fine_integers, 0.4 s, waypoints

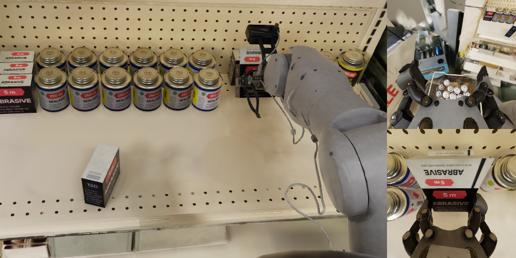R 474 -626 53, 53 -50 -68, -69 -72 -1, 89. L 360 444 180, 88 -38 -27, -40 -92 0, 121. Camera 145 136 706, 38 -59 -72, -78 -62 9
47376,-62553,5331,24547,-9878,10684,8947,35968,44389,18039,22793,-4678,17231,12060

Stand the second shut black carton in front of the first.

47712,-62977,4981,22264,-9041,13554,4874,35968,44389,18039,22794,-4678,17231,12060
